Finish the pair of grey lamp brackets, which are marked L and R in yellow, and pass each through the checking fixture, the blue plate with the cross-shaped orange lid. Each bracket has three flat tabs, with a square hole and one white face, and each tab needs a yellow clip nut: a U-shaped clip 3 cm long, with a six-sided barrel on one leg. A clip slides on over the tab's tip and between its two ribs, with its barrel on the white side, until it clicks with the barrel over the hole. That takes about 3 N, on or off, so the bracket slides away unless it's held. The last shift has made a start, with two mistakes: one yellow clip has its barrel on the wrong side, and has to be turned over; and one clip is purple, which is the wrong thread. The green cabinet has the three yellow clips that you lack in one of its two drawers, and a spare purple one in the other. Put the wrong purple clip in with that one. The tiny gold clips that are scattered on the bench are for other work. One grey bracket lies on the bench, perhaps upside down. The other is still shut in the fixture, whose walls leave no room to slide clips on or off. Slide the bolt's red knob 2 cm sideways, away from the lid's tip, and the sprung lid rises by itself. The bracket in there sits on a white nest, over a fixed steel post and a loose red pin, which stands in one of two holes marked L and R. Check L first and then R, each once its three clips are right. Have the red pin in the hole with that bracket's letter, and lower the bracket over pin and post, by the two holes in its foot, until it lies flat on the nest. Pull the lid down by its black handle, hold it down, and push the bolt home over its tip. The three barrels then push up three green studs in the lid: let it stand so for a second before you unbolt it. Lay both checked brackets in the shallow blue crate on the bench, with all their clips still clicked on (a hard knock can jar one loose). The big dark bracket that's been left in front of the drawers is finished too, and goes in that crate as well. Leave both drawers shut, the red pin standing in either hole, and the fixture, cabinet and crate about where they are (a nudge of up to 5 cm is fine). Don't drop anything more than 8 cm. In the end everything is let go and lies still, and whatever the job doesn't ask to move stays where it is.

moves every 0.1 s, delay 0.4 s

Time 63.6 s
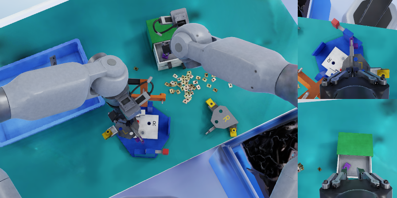C574 R520776374492591542595494531024e589665294 L487790311513597480420499440004e404677289

R483469496509490497500 L491501498494488501497
R481468495510490496500 L490502497493486501497
R483475495508492497500 L491502499495489501497
R482476493509490496500 L490502497494489501497
R481474491510487494500e491477489 L489502496492485502497
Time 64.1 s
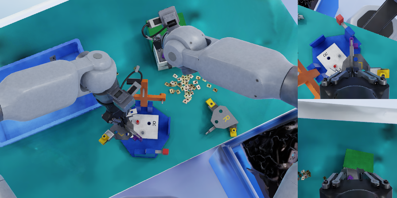C574 R512759375489583555590485542024e588655290 L483790309517595474434491425004e400679287

R479475486510486493500e489475488 L486503497491483502497e494501495
R481478485510486492500 L487502496490484502497
R482485482509485492500 L485502498490484504497
R481488480509485492500 L486501499491484504497
R484494478508485492500 L486502497490484503497
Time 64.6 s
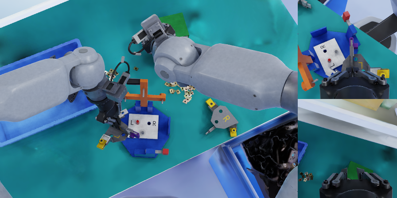C574 R503746372484574565578469554024e586647286 L479790308522592467454480414004e396681284

R483497476508485491500 L486502496490484503497
R485502475507485491500 L486503497490484504497e500496499
R485504473506485491500 L487502496489485504497e503493502
R488509472505485492500 L485502498489486506497
R487512470506484492500 L486502498489486506497
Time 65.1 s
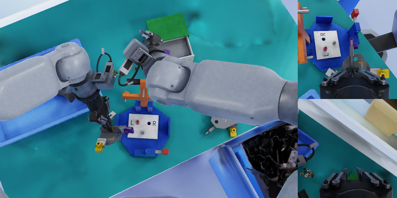C574 R493739364476566571556449565024e582640282 L473790306528587458482462409004e394682282

R489517469505484492500 L487502498490486505497
R489518468505484492500 L487503497489486505497e507490504
R494511480503490495500 L491502498493491503497e511484507
R495513480502491495500e502507506 L488502500494493505497
R492516477503488494500e501510509 L489500498492490505497
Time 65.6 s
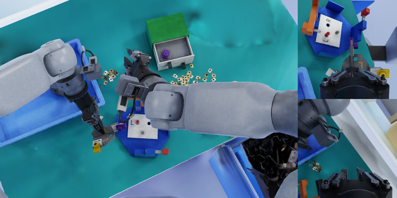C574 R485744349465562570525434571024e578637282 L466791304533580450512444418004e395681283

R493516477501490496500 L490502499493491504497
R494516478502490496500 L491502498493492504497e513489508
R494521475503488495500 L491502497491491505497e517486511
R495522475502489496500e498512510 L487502499493493505497
R496521476501490496500e502516512 L492501500497495503497
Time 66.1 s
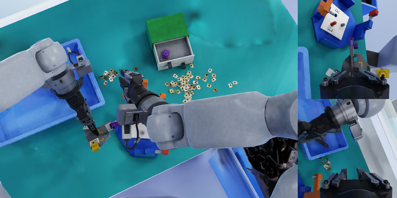C574 R481751339458562566506429570024e576639284 L462791303536575445528435429004e397678284

R496523475501489497500 L497501501e512489506
R495523474501489497500 Le517486509
R498526475500490496500 L496501500
R497526475500489497500e500521513 L497500500
R498526477500490497500e505525514 Le514491506
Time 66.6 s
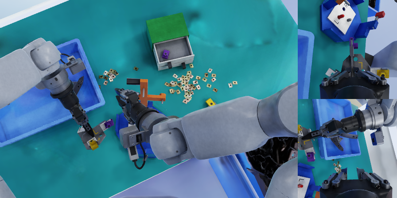C574 R478760327451563560487427567024e573644288 L459791302539572442539430440004e401675287

R500518484499495498500 Le519488508
R499513488500495499500 L496501500
R499513488500494499500 L497501499
R500514488500495499500e505516507 Le513493505
R499510491500496499500e508517507 Le517492507
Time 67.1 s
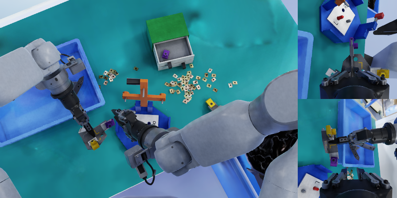C574 R476773316444566551471427562024e571652294 L460791302540571442539430440004e407670289

R499508493 L496500500
R498504495500498500500 L497500500
R498504496
R499504497500498500500e505508503 Le513495505
R499504497501498500500e507509503 Le515494506
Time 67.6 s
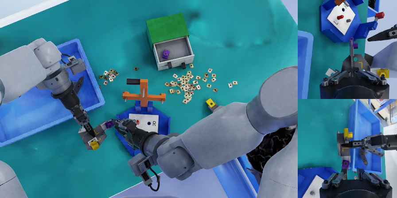C574 R475779310441567546464428560024e572657296 L459791302539572442539430440004e414666292

R500503498500498500500 L497500500
R498503497 L498500500
hold
Le507498503
Re504503501 Le507498503
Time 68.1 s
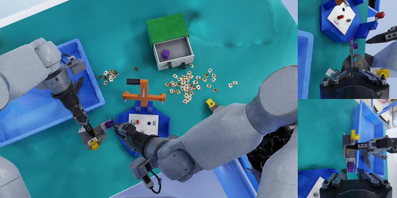C574 R475782307440567543462428559024e573661298 L459791302539572442540430440004e417665293

Re504503501 L498500500
hold
R499498501
hold
hold
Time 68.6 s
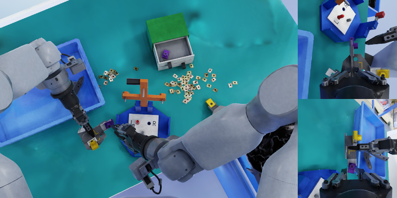C574 R475782307440567543461429558024e573662298 L459791302539572442540430440004e419664293

hold
R495505505502499500500
R489511510503498500500
R488513510
R490512508e497517506
R495507504e502513504
R498502501
R499500501500500500475
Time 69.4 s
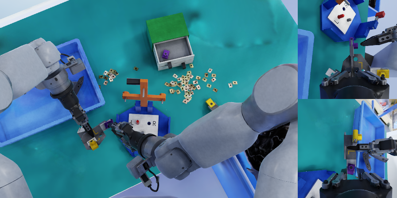C574 R472785309439566543461427556024e571664299 L459791302539572442540431440004e419664293

R500500500500500500475
R500500500500500500485
R500500499500500500488
R499499499500500500488
R499499500500500500488
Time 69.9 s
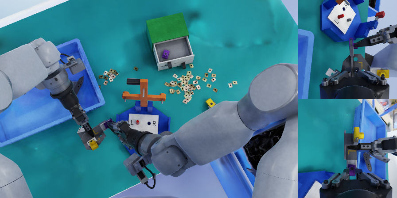C574 R470787311439566543460427556014e570668301 L459791302539572442540431440004e419664293

R503499502
R506500504
R511500508
R514500511
R520499513500502501490e523500495
R522497513500504502490e527501494
R529493509498509504490
